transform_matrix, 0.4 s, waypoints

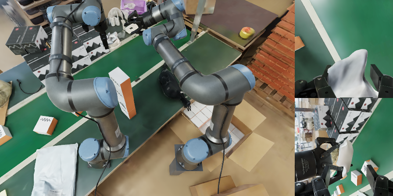R 614 82 488, 7 86 -51, -5 -50 -86, 59. L 593 234 394, -2 2 -100, 95 30 -2, 62. Camera -190 -45 1094, 50 2 -87, 1 -100 -2
right matrix: 0.996 -0.048 0.073 0.614 -0.087 -0.503 0.860 0.082 -0.005 -0.863 -0.506 0.488; gripper: 0.059
left matrix: -0.303 0.953 -0.023 0.593 0.953 0.303 0.016 0.234 0.022 -0.017 -1.000 0.394; gripper: 0.062

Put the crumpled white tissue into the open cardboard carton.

right matrix: 0.996 -0.046 0.076 0.620 -0.089 -0.495 0.865 0.162 -0.002 -0.868 -0.497 0.441; gripper: 0.058
left matrix: -0.306 0.951 -0.028 0.594 0.952 0.307 0.014 0.234 0.022 -0.022 -0.999 0.392; gripper: 0.023
